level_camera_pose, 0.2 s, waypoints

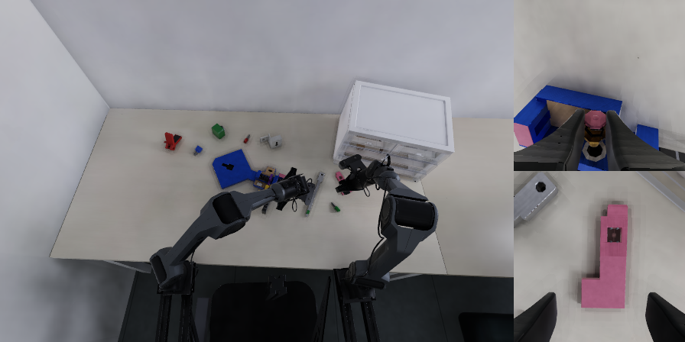R 345 939 420, -10 97 23, 92 1 38, 65. L 89 957 409, -15 93 34, -36 27 -89, 15. Camera 992, -1 89 46, 100 1 0
R586735355490597523592501538065 L522739352485593534464527411015

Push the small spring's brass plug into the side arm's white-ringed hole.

R586735355490597523593501538066 L521739353485593534464527411000
